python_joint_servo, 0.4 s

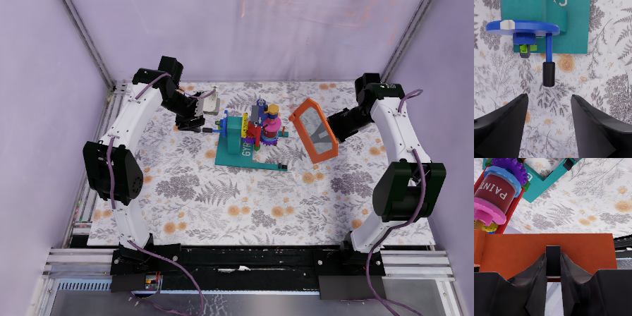R joints -3 96 89 -76 -29 59, 321 -207 216, 17 47 -86, -81 -43 -40, 14. L joints -19 109 106 -72 35 80, 389 147 206, 12 -61 -78, -97 8 -21, 45. Camera -194 15 965, 51 2 -86, 1 -100 -1
right.servo_j([-0.047, 1.669, 1.560, -1.319, -0.501, 1.030])
right.gripper.move(0.014)
left.servo_j([-0.326, 1.895, 1.848, -1.251, 0.610, 1.388])
left.gripper.move(0.045)

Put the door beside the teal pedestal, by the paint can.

right.servo_j([-0.071, 1.928, 1.760, -1.453, -0.432, 1.209])
right.gripper.move(0.000)
left.gripper.move(0.044)
